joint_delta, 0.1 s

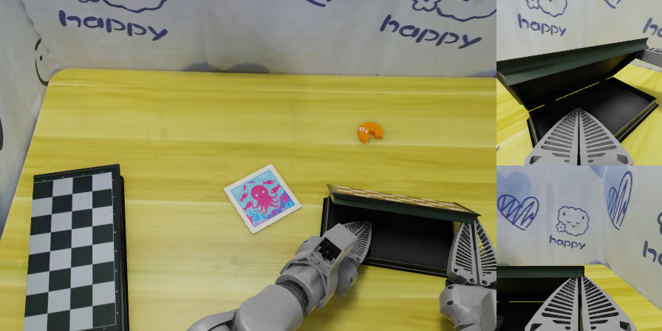R joints -119 3 16 -105 12 30 13, 381 -375 101, 99 -12 -4, -12 -99 0, 2. L joints 81 12 50 -109 -3 30 11, 403 -218 18, 67 -59 -46, -67 -75 -1, 0. Camera 35 -16 861, 51 2 -86, 3 -100 0

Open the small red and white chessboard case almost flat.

R497498500461493449488498 L500499498503496503499500
